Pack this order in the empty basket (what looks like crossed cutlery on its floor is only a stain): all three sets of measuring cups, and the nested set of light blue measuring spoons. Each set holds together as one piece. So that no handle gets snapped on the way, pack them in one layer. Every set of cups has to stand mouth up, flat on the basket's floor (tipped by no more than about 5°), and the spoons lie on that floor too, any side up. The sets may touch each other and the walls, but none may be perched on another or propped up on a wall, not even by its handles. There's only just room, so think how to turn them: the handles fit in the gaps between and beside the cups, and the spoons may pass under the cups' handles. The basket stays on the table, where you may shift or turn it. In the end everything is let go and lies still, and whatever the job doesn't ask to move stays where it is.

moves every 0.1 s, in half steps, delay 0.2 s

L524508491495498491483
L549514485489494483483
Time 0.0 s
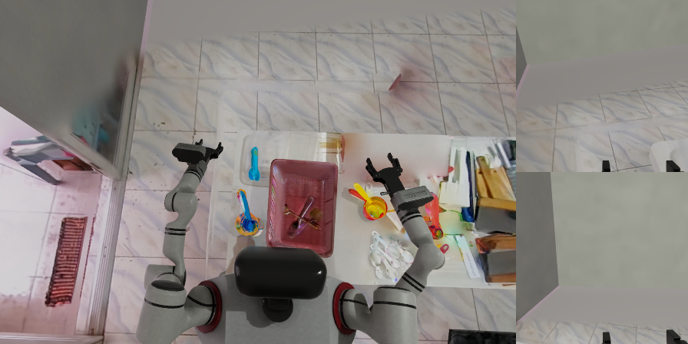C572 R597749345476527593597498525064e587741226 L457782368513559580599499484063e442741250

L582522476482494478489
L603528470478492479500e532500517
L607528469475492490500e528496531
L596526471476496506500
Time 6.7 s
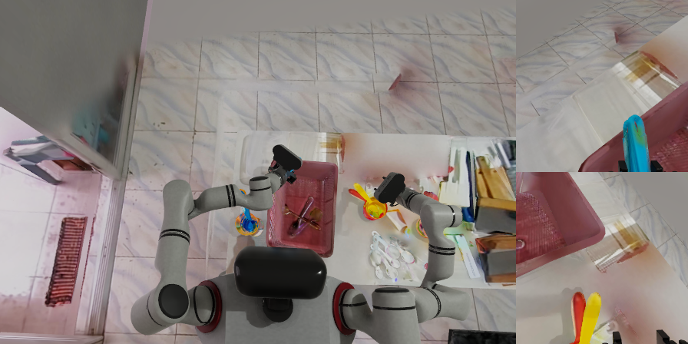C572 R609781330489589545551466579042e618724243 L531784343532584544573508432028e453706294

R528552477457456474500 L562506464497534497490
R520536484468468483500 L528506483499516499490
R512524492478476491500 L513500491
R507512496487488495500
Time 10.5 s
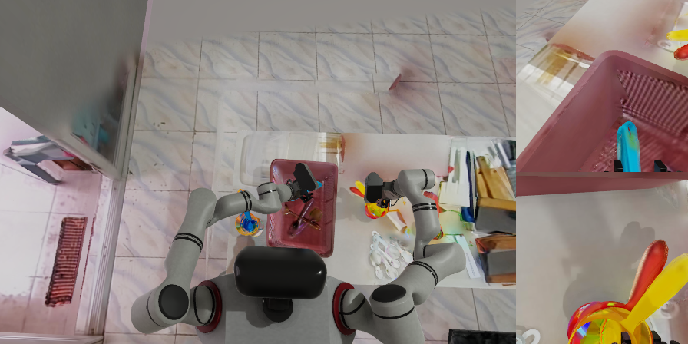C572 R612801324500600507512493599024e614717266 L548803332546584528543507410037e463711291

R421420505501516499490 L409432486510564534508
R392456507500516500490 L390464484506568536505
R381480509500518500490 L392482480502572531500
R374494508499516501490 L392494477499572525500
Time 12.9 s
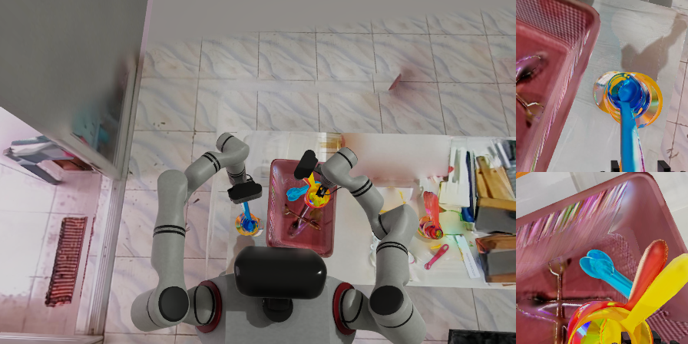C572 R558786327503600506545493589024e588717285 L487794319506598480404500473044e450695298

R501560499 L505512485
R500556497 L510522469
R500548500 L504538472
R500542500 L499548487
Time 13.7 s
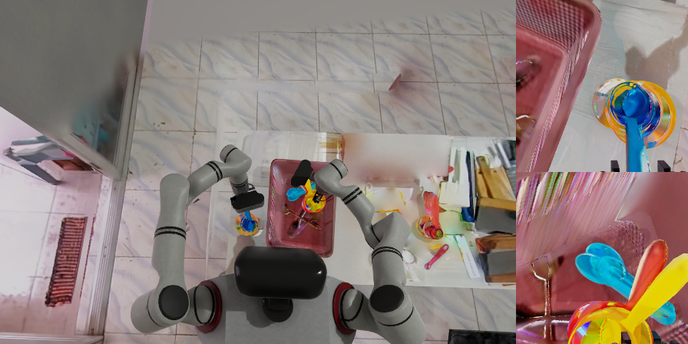C572 R558806327504600506546493589024e586724280 L489804313506598479404500473044e450700297

R500508500500498500514 L499508499501498499460
R501500501500498500510 L497500503500498500460
R503500500500500500508 L496498504500500500468
L499500501500500500474
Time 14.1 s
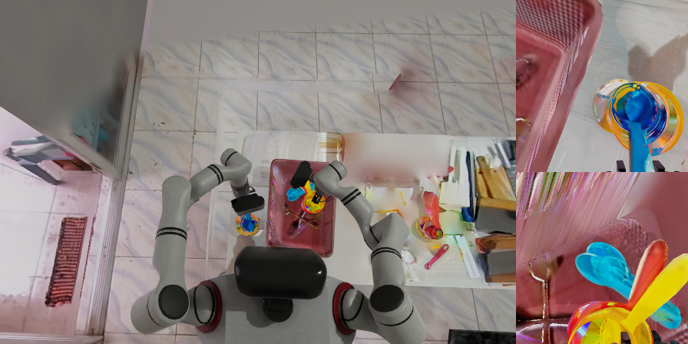C572 R558808327504600506545493589028e585725280 L489807312506598480404500472029e451702296

L501500499500500500474
L500500500500500500474
hold
R500472497 L500472500
R500446494 L500444500
R539434492500506500500 L501408504
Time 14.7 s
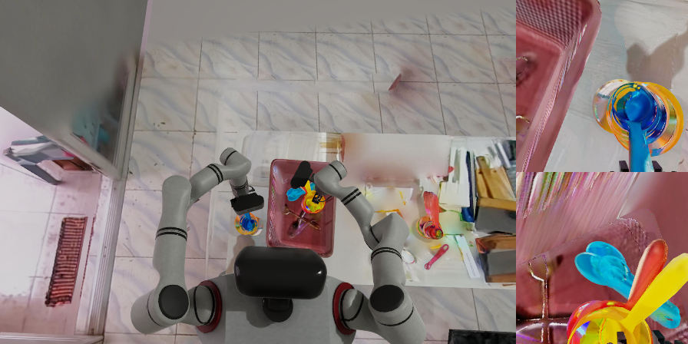C572 R558807327504600506545493589032e586724280 L489806313506598479404500472026e450701296

R577432486501512499500 L498384504
R614458479500524494529 L500374506
R623482477502530493529 L498376504503498500490
R630496475503538492519 L534402487503478500490
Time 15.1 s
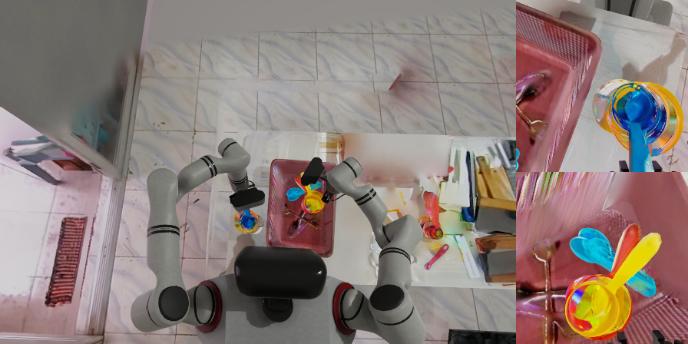C572 R567794325504600507550492586037e594722278 L489787312506598479404500472026e445691298

R628500477503542492500 L568424470500458500490
R628502477505542490500 L587460458500446497490
R628500477505542490500 L585486462501438499490
R628500477506542492500 L584498461501438499490e520508504
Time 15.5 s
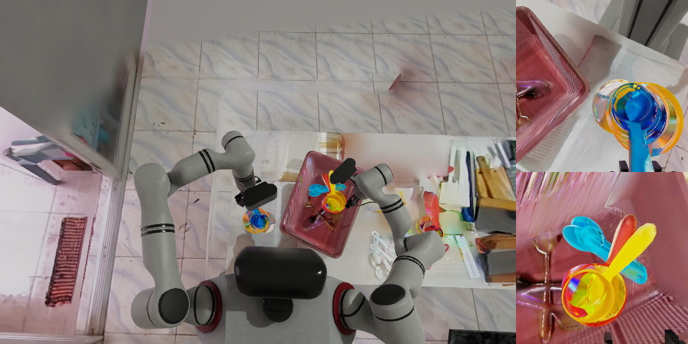C572 R592793320511599507571487569060e606722270 L498769308510598481413499450026e444680299

R627500478507542490500 L585500462501438499490e528508504
R627502475509542492500 L588500460500438497490
R625502477509542492500 L586500461501438499490
R628502474509542492500 L586504461503440497490
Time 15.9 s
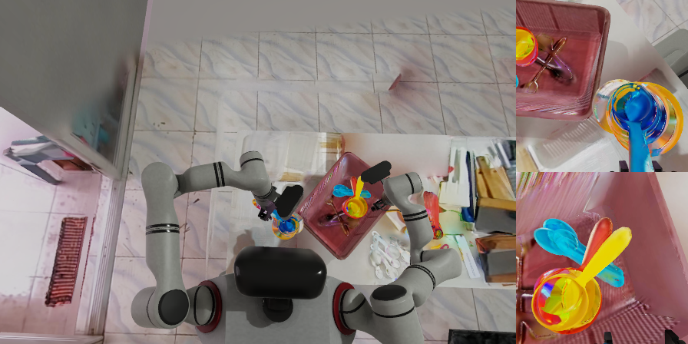C572 R617793316518598508587480545060e614721261 L516768300518598488449499414026e450680300

R625500477510540491500 L586506461503440497490
R627502475510542491500 L571534467501440499490
R626504474512542492500 L558558471501440499490
R597504481510532493500 L529560481503454500490
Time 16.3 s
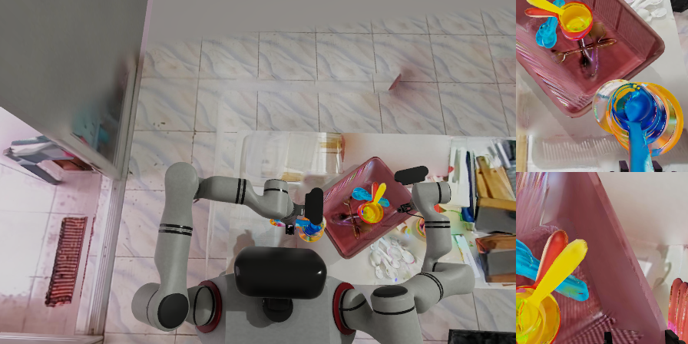C572 R642793312526596508595473516060e619719254 L533769292522597498497499400026e462679300

R570508484506522495500 L516546491503470500490
R533506494503510497500 L504524499501486499490e509524498
R514502495 L503506500e499514499
hold
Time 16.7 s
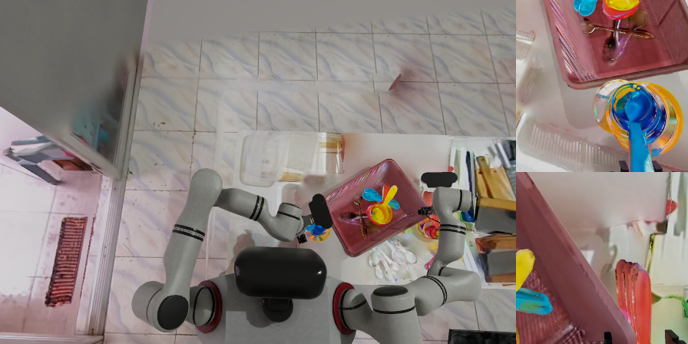C572 R659794309531595508595469495061e621718251 L538780289521598506528500404026e471683298

hold
hold
R495502510497488503500
R486502521494476505500
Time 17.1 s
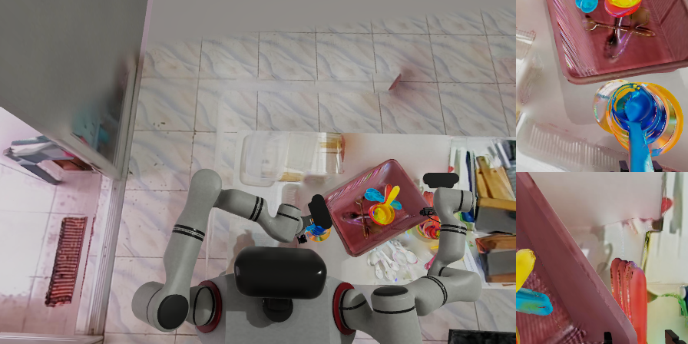C572 R659794309532595508595469494061e621717251 L538780289522597506528500404026e471684298

R473500539493462510495
R464500550490450512495
R464500552490448512488
R464500555490450512490
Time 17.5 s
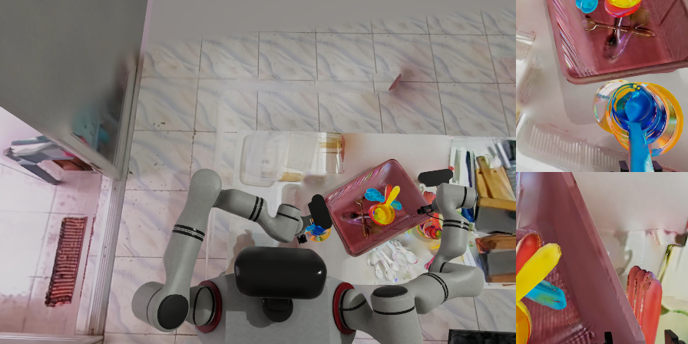C572 R656795313525596509595474517058e621715255 L538780289522597506528500404026e471684298

R474498543493464510488
R480494535497476506493
R491498517498488504460
R494498508500496503460
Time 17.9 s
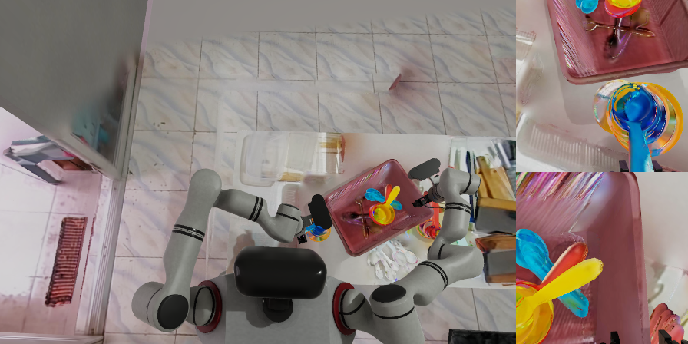C572 R650795321515599508586483548045e620710265 L538780289522597506528500404026e471684298

R498498504500500500469
R498498504501500499487
R498498504501500499486
R499500501500500500486
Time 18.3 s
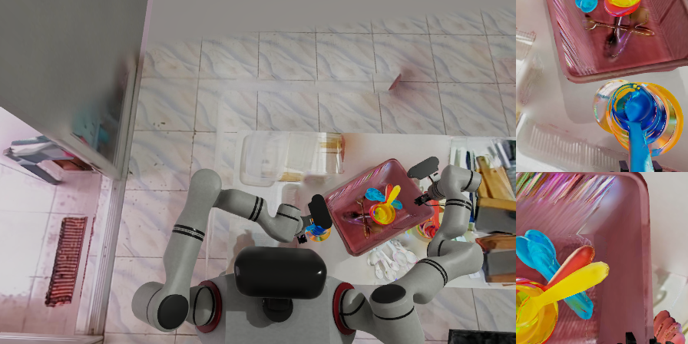C572 R650795322513599508585485550014e619709267 L538780289522597506528500404026e471684298

hold
hold
hold
hold
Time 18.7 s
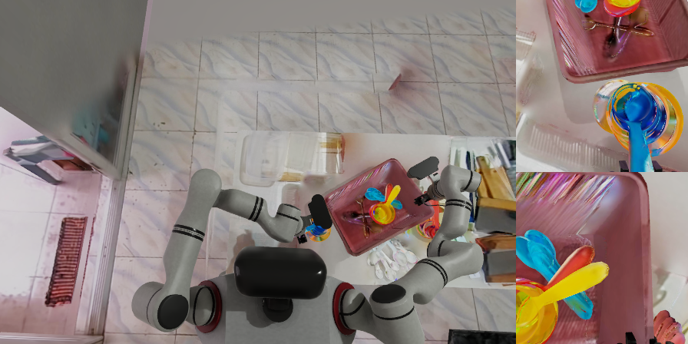C572 R650795322513599508585485550014e619709267 L538780289522597506528500404026e471684298

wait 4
R501498501
R500494500
R497494500
R496496501500498500490
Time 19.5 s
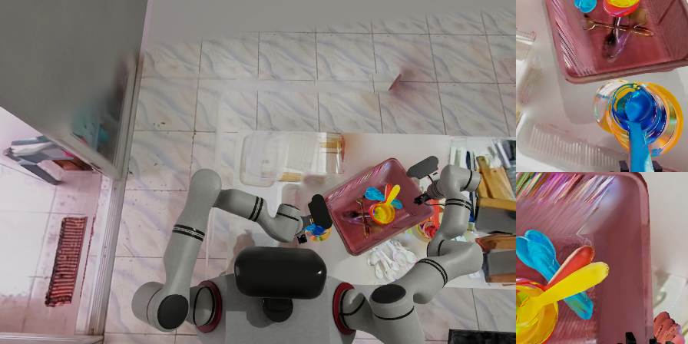C572 R649795323513599508585485550014e619709267 L538780289522597506528500404026e471684298

R486500502500496500490
R476502503500494500490
R464504506500492500490
R459504505500492500490
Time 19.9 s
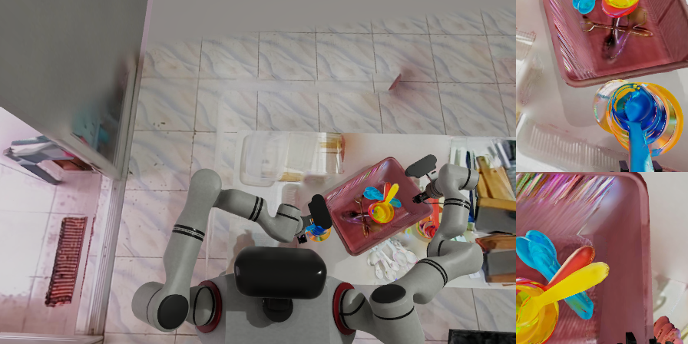C572 R647794324513599509584484552014e619709267 L538780289522597506528500404026e471684298

R450502508499488501490
R446504509497488500490
R436502513499486499490
R429502517500484500490
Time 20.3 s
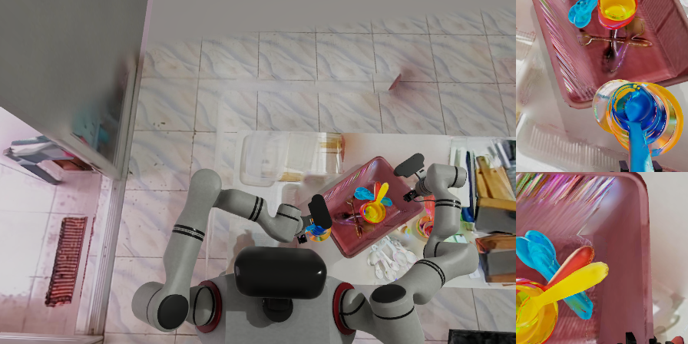C572 R638794326513599510580484558014e618712266 L538780289522597506528500404026e471684298

R426502514499484501490 L503500500500504500490
R424500515499482501490 L503500500500508500490
R421500518500482500490 L504500502499514501490
R421500518500484500490 L504500502499522501490
